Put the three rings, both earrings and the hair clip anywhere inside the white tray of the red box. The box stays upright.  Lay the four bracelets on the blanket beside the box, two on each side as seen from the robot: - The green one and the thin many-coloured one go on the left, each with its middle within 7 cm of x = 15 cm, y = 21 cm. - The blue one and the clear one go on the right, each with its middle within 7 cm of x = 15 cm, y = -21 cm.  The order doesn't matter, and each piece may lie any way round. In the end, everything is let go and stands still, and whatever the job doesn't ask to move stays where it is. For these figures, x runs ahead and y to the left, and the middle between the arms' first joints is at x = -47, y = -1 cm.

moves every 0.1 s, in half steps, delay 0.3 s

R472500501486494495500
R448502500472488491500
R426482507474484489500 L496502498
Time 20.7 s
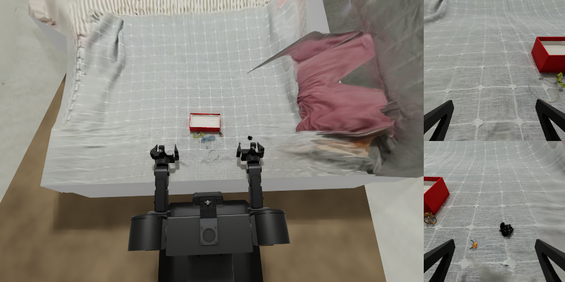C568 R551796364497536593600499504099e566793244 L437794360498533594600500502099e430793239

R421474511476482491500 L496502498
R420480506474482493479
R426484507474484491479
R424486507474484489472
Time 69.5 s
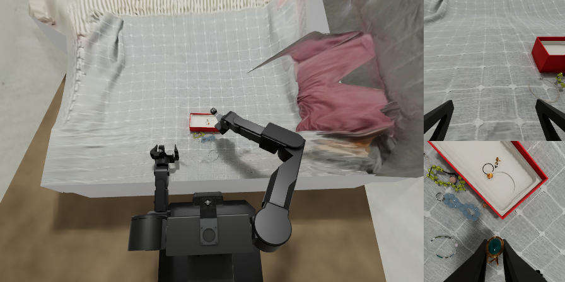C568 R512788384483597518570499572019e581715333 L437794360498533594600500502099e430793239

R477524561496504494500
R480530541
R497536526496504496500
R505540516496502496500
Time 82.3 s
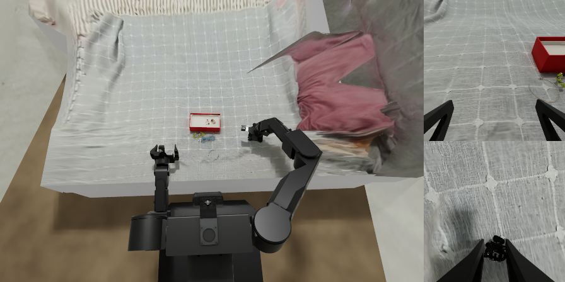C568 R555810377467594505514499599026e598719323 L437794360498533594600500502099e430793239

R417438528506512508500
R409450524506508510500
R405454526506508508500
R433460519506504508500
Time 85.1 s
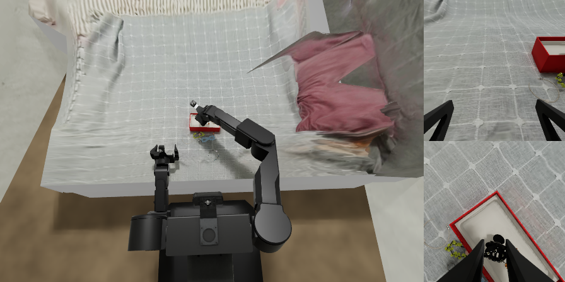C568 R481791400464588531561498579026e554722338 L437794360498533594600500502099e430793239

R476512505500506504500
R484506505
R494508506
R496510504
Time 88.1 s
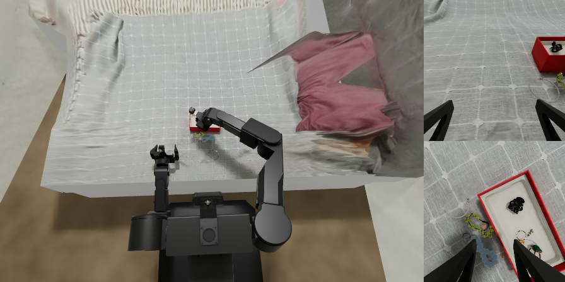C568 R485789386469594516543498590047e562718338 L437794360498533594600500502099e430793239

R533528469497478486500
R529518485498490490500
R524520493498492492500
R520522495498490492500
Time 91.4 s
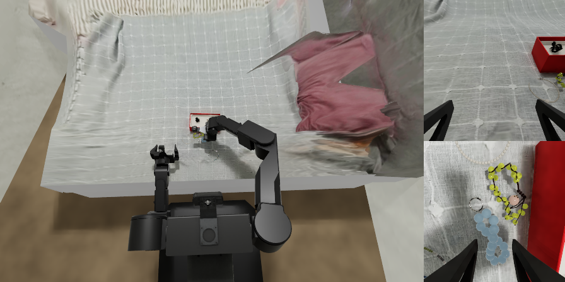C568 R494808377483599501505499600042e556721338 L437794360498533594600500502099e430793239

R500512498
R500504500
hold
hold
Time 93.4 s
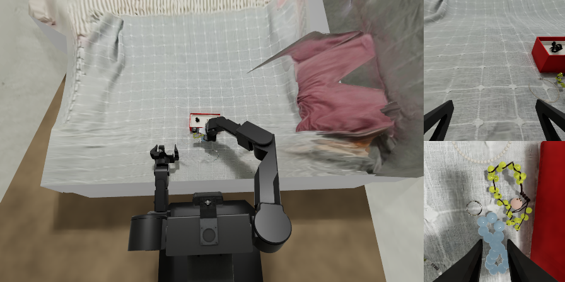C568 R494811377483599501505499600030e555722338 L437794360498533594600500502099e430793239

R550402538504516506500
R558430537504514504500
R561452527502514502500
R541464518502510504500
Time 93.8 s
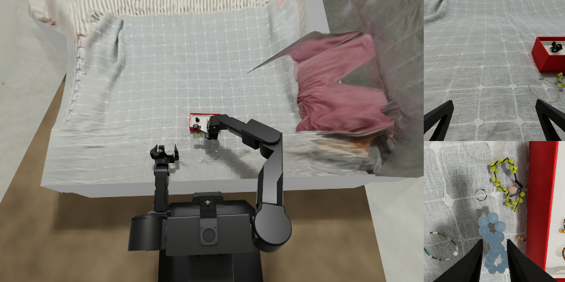C568 R498799377485599501511500599029e562717338 L437794360498533594600500502099e430793239

R543464526502510504500
R551468530502512504500
R570470539502516502500
R562472537502516502500
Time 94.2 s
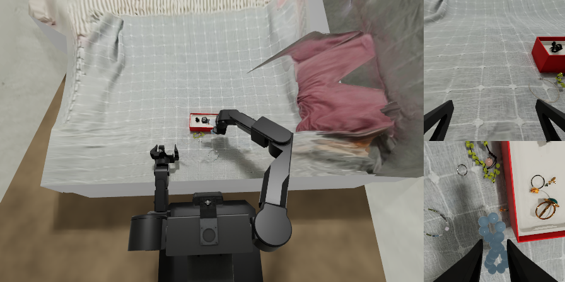C568 R508794381485599503518500598029e571713337 L437794360498533594600500502099e430793239

R560480541504516502500
R558486539504514504500
R576492543504518504500
R564492537502516502500
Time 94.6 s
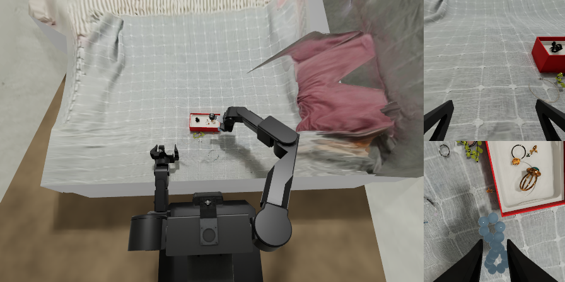C568 R518793384486599503525500597029e576711335 L437794360498533594600500502099e430793239

R561506533502516502500
R555520530502516502500
R565534529500518500500
R553528520500514500500
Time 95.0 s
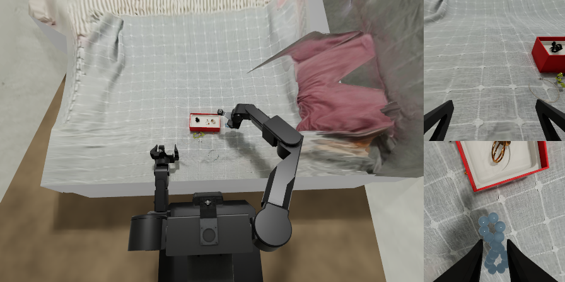C568 R528793390484599505532500595029e579712334 L437794360498533594600500502099e430793239

R537528516500512500500
R522530511500510500500
R522538509500510498500
R508532504500508500500
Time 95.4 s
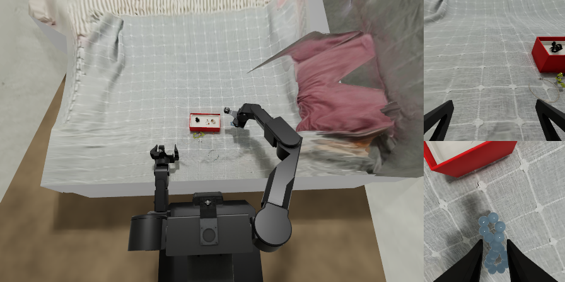C568 R537799394484598507540500592029e579715334 L437794360498533594600500502099e430793239

R504522504500506500500
R506516506
R506514506
R502516502
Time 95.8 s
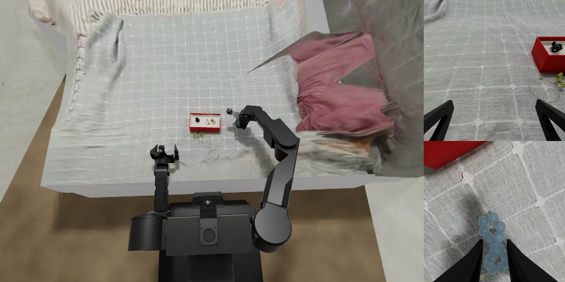C568 R540805395485599508545500589029e577718334 L437794360498533594600500502099e430793239

R500516500
R500514498
R500510500
R500508500
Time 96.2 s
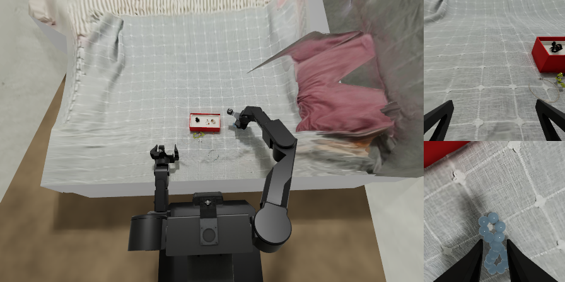C568 R541808396485598508546500589029e576720334 L437794360498533594600500502099e430793239

R500504502500502500524
R502502500500502500524
R500500500500500502515
hold
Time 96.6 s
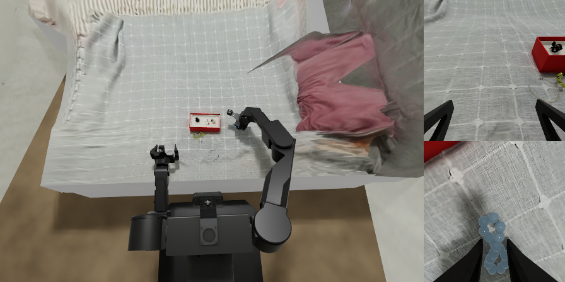C568 R541810396485599508546500589033e575721334 L437794360498533594600500502099e430793239

hold
hold
hold
hold
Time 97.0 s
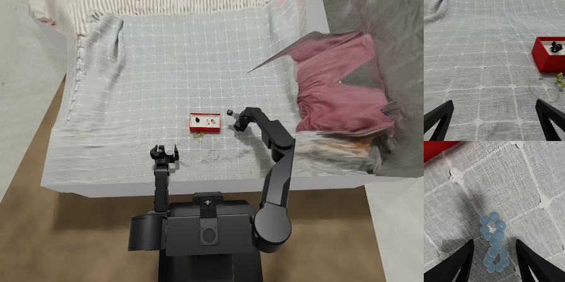C568 R541810396484598508546500589052e575721334 L437794360498533594600500502099e430793239

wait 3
R500468500
R502436500
R474410495500510500500
R458398496502520498500
R423422481502514504500
R409450470500510504500
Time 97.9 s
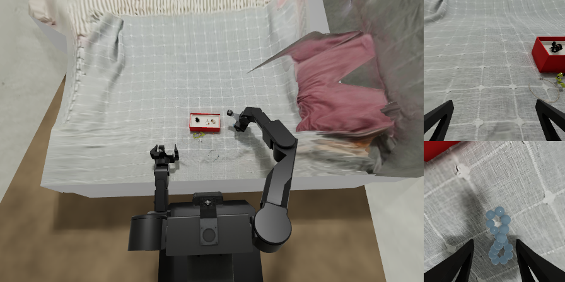C568 R542806395488599506549501587052e577719334 L437794360498533594600500502099e430793239

R417464466498510502500
R415466470498512502500
R403468470498512504500
R401470470498510504500
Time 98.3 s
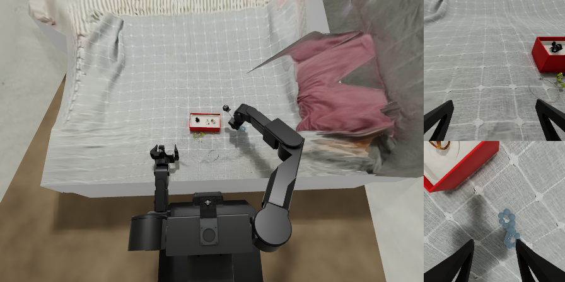C568 R533796392492599507563499578052e580714333 L437794360498533594600500502099e430793239

R405478466498510502500
R411484466498512502500
R411488464498512502500
R412496462496512502500
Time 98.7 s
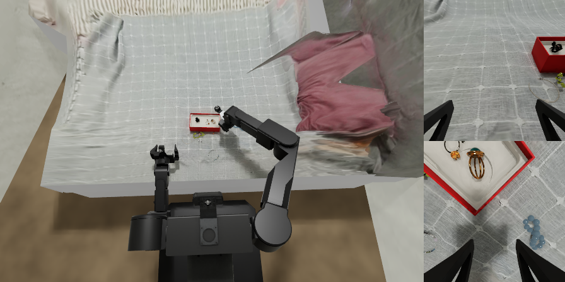C568 R520794387495600506573499569052e576715335 L437794360498533594600500502099e430793239

R412504458494512502500
R414506460494514502500
R416508462494514502500
R421512467496514502500e436508507
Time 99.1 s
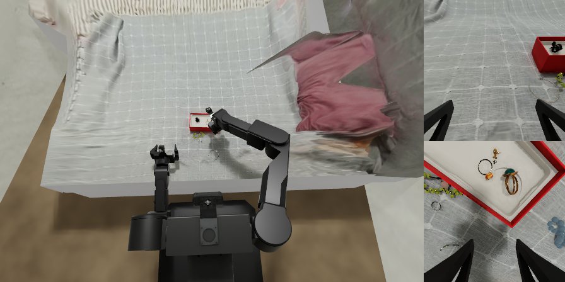C568 R506793382498600506581498558052e567717337 L437794360498533594600500502099e430793239

R433512471496512502500e440504505
R459510484498508498500
R474514493498510498500
R482520493498510498500
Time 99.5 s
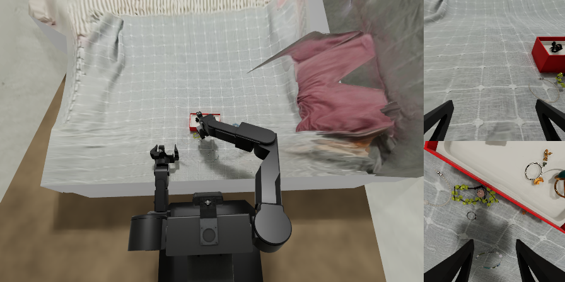C568 R491796375498600502587501549052e555720339 L437794360498533594600500502099e430793239

R480522489498508500500
R482516491
R486512493498504500500
R488510495498506500500
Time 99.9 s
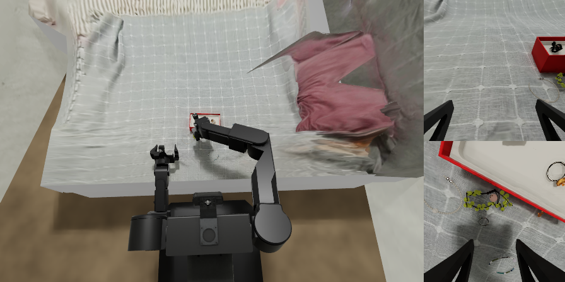C568 R486799373500600502590499543052e549722339 L437794360498533594600500502099e430793239

R486510493498506500500
R486512493
R486508493498504500500
R492504496
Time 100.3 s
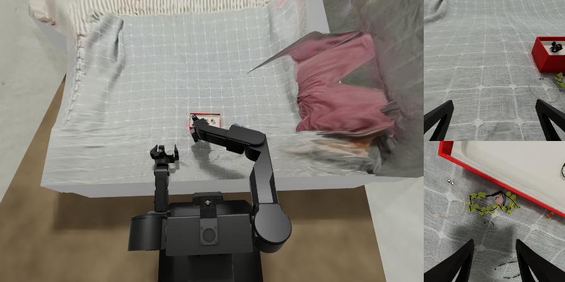C568 R484802372500600502591499540052e546724338 L437794360498533594600500502099e430793239

R494500498
R496498498
R496498498
R496498496
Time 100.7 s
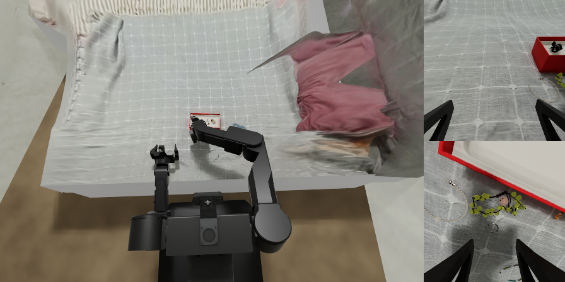C568 R483804372501600501592499539052e544725338 L437794360498533594600500502099e430793239

R494498496
R494498496
R494498496
R494498496
R494498496
R496498498
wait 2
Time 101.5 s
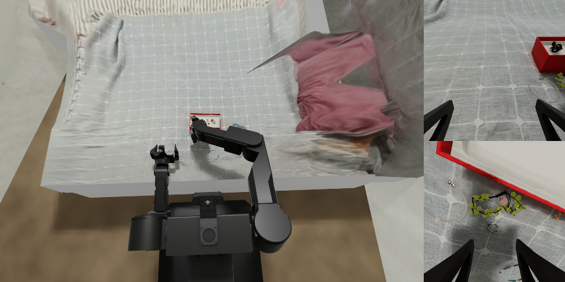C568 R483804372501600501592499538052e544725338 L437794360498533594600500502099e430793239

hold
R498512500
R498522500
R500528498
R502518500
R504512504
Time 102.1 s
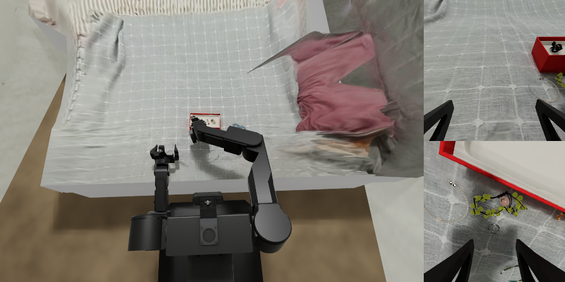C568 R483804372500600501592499538052e543725338 L437794360498533594600500502099e430793239

R502512504
R502516502
R502520500
R504518502
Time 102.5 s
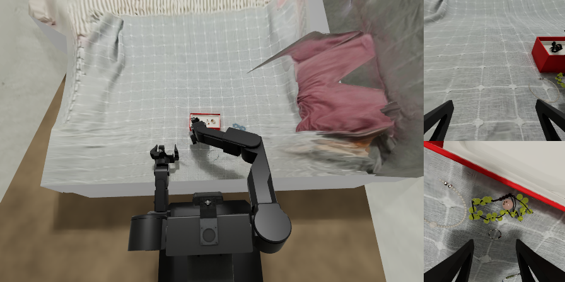C568 R482808371500600500593500538052e543728337 L437794360498533594600500502099e430793239

R504514502
R504506502
hold
hold
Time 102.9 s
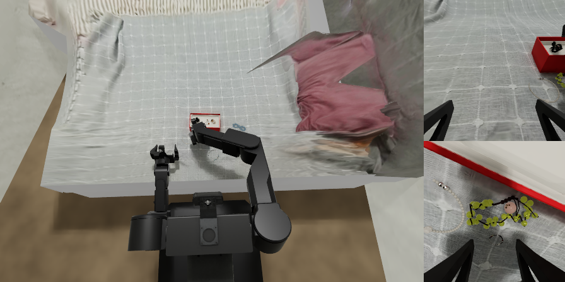C568 R482811371500600500593500538052e542729337 L437794360498533594600500502099e430793239

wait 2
R502504502
R502506502
R502506500
R500504500
R500502500500500500495
R500502500500500500495
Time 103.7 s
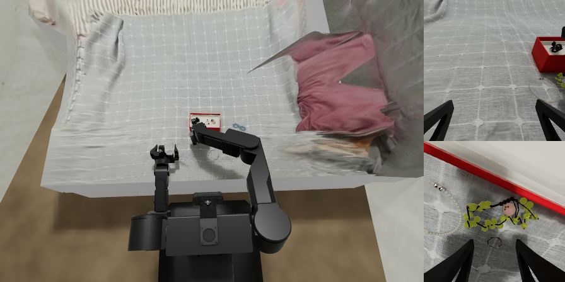C568 R483811371500600500593500538052e542730337 L437794360498533594600500502099e430793239

R500502500500500500492
R500502500500500500492
R500502500500500500492
R500502500500500500492
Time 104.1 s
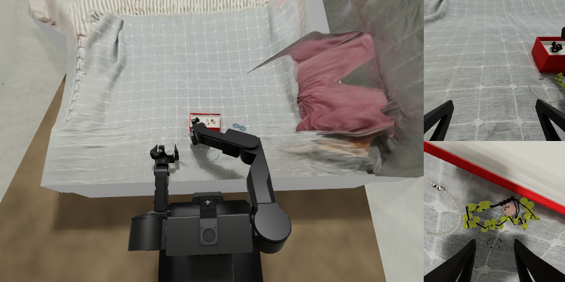C568 R483812371500600500593500538046e542730336 L437794360498533594600500502099e430793239

R500500500500500500492
R502500502500500500492
R504500502500500500492
R504500502500500500492
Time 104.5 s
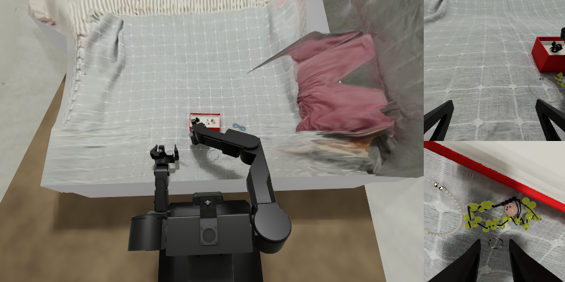C568 R482812371500600500592500538033e541730336 L437794360498533594600500502099e430793239

R504500502500500500492
R504500502500500500492
R504500502500502500492
R504500502500502498493
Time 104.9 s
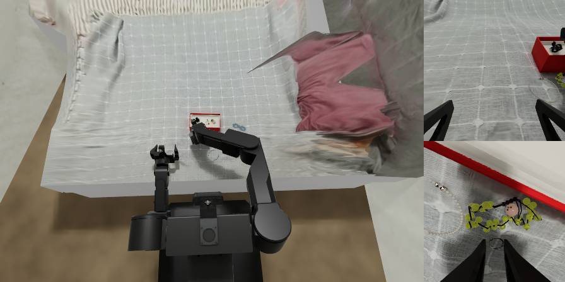C568 R482812371500600500592500538021e541730336 L437794360498533594600500502099e430793239

R504500502500500500495
R504500502500500500495
R504500502500502500506
R504500502
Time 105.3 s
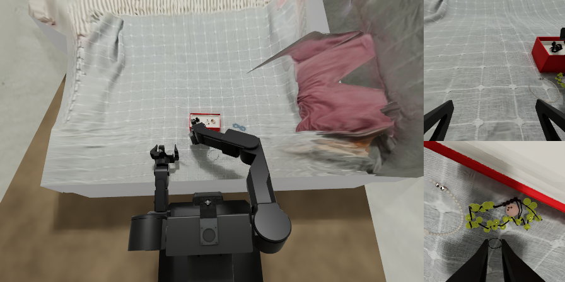C568 R482812371500600500592500539016e541730336 L437794360498533594600500502099e430793239

R504500502
hold
R504500502
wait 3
R502478498500500500508
R500454496
R498430502508486506500
R495414516517474513500
R501416528519470517500
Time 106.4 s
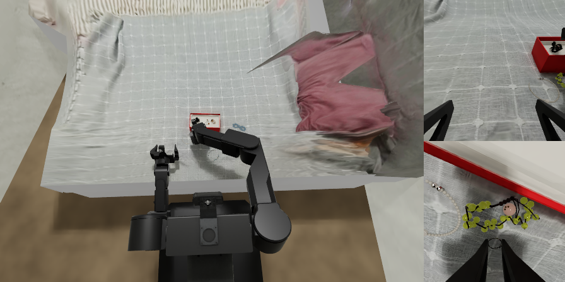C568 R483811370501600499593500537016e542729337 L437794360498533594600500502099e430793239

R503426532517470517500
R504436544517472515500
R506442556519472515500
R511454567519474515500
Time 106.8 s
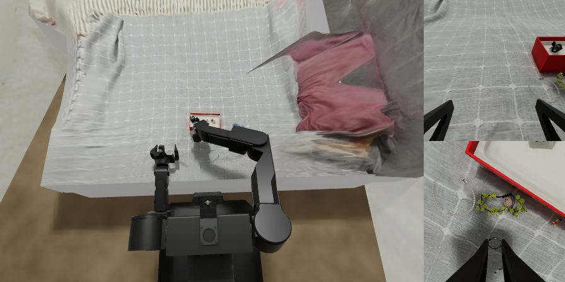C568 R483800372493600506586503551016e550723338 L437794360498533594600500502099e430793239

R517464577519478515500
R526478583519480513500
R526484585519480513500
R526494585519482513500
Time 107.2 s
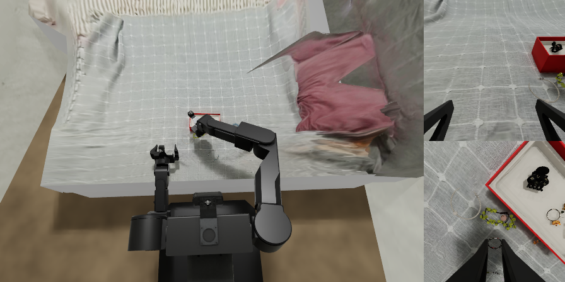C568 R481793380478597513571506570016e556719339 L437794360498533594600500502099e430793239

R527500579518484511500
R522502555512492505500
R510508538510492504500
R493514522510484506500
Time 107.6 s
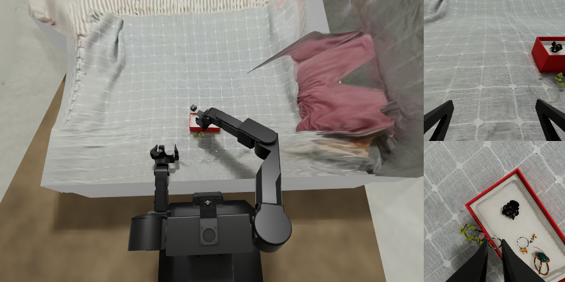C568 R484793393464591519556505583016e557719339 L437794360498533594600500502099e430793239

R497522518508488504500
R505524516504492502500
R505516512504494500500
R502512508
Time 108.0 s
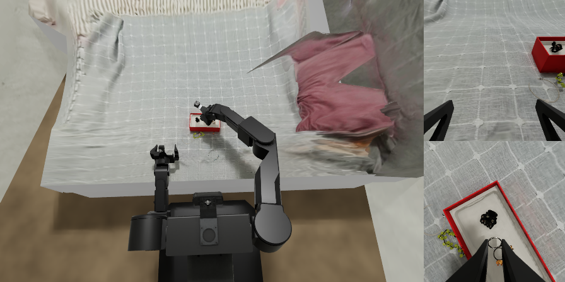C568 R486794401457587523549501587016e555720339 L437794360498533594600500502099e430793239

R496512500
R492518496
R492516496
R494512496
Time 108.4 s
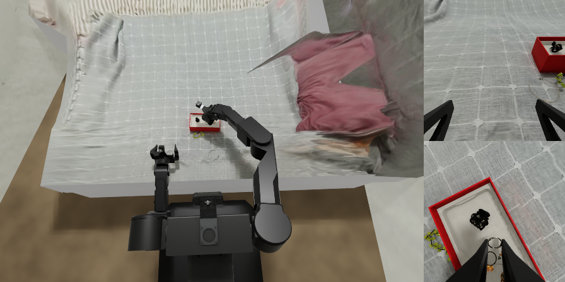C568 R487797403455586524547500588016e552721339 L437794360498533594600500502099e430793239

R496508498
R494506496500498498523
R492504496500498498523
R490500496500498498514
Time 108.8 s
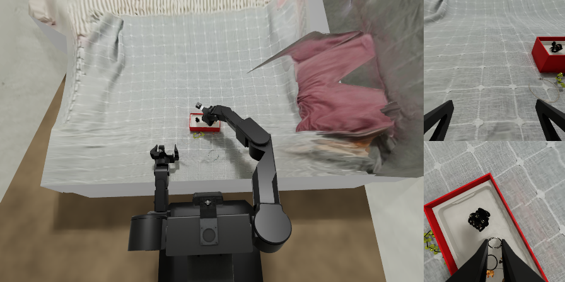C568 R487800403455586524547500588016e551723338 L437794360498533594600500502099e430793239

R492500496
R492498496
R492498496
R492498496
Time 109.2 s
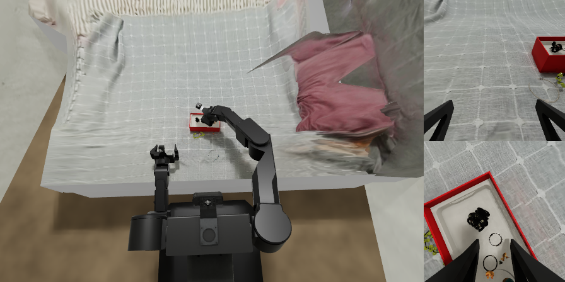C568 R487800403455586524548500588038e551723338 L437794360498533594600500502099e430793239

R492498496
R492498496
R492498496
R492498496
R492498496
R492498498
R494498500
R496498500
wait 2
